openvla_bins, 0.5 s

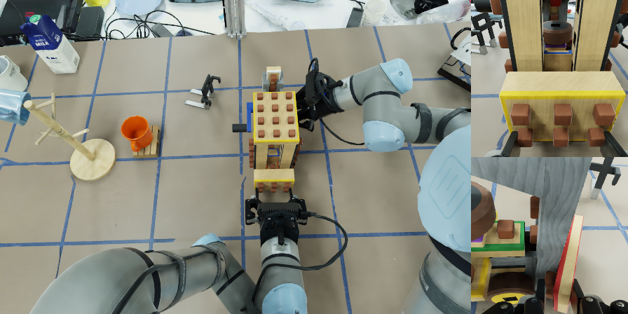R 142 -118 865, -68 18 71, 8 -95 31, 27. L 95 86 763, 3 -58 81, 100 -1 -5, 78. Camera 802, -5 -42 -91

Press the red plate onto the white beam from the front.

128 128 128 128 128 128 1 128 128 128 128 128 128 109
